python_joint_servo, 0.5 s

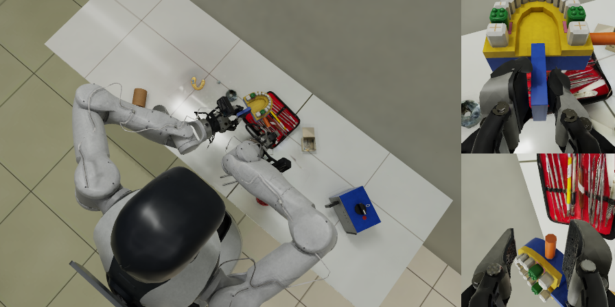R joints 25 -78 -28 -103 151 -30 -73, 492 -32 206, 70 -12 -70, -66 26 -71, 44. L joints 21 -36 6 -117 11 43 12, 494 115 188, 89 -36 -27, -37 -93 0, 13. Camera 172 -92 1348, 15 12 -98, 64 -77 0
right.servo_j([0.432, -1.362, -0.489, -1.800, 2.640, -0.521, -1.276])
right.gripper.move(0.044)
left.servo_j([0.372, -0.623, 0.107, -2.046, 0.194, 0.751, 0.202])
left.gripper.move(0.013)

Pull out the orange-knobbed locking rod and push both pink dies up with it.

right.servo_j([0.410, -1.543, -0.517, -1.700, 2.596, -0.601, -1.294])
right.gripper.move(0.045)
left.servo_j([0.408, -0.621, 0.067, -2.045, 0.225, 0.746, 0.177])
left.gripper.move(0.000)
